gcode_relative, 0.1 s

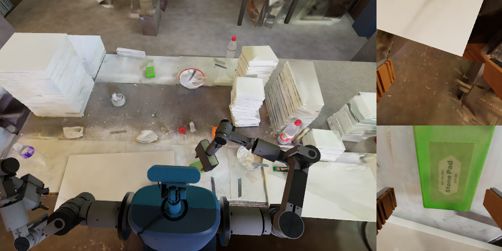R 299 -100 69, 1 25 -97, -90 -41 -11, 68. L 70 639 67, -18 -25 -95, -87 -41 27, 68. Camera -103 -46 1084, 53 2 -85, 4 -100 1

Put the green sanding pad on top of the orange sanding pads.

T1 G91 G1 X-1.5 Y-0.6 Z-4.3
T2 G91 G1 X0.0 Y0.0 Z0.0 A0.0 B0.0 C0.0 S67.8
